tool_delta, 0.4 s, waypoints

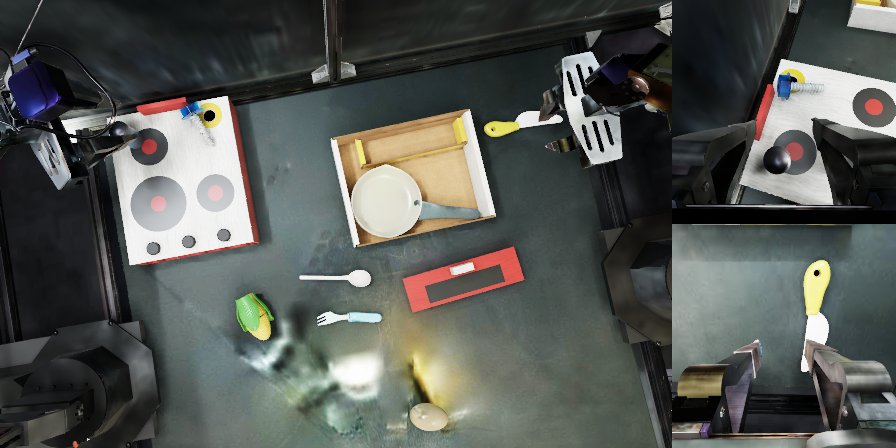R 331 687 196, -1 100 0, -22 0 98, 34. L -290 599 184, 59 73 35, 45 6 -89, 45. Camera 767, 0 100 7, 100 0 0

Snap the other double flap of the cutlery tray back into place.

R500500500500500500501 L483488491500503493501
